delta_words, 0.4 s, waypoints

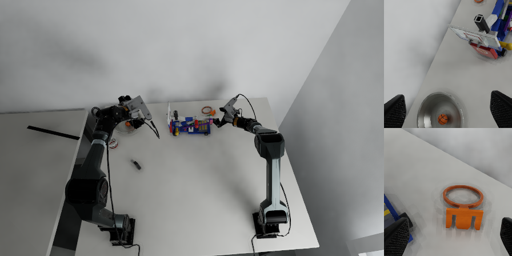R 138 982 766, -68 44 58, 64 -3 77, 92. L -241 745 604, 24 69 68, 50 51 -70, 85. Camera 1029, 0 82 57, 100 1 0

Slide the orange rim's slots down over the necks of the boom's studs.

R right 8 down 5 away 7 tipnear 1 cw 4 tipleft 2 open 1 L right 0 open 1
